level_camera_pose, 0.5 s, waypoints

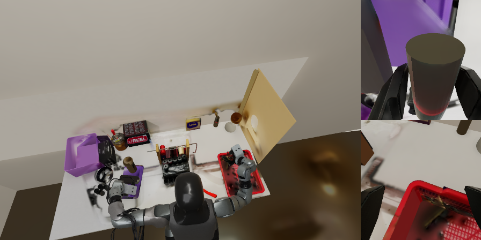R 271 1046 465, -41 61 68, 87 4 49, 82. L -374 1180 281, -14 99 5, -9 4 -100, 46. Camera 1238, -2 83 56, 100 2 0
R568761366459561568587504549082 L407795320486599505491504400046

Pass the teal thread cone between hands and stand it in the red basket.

L407763323486598511490510401000
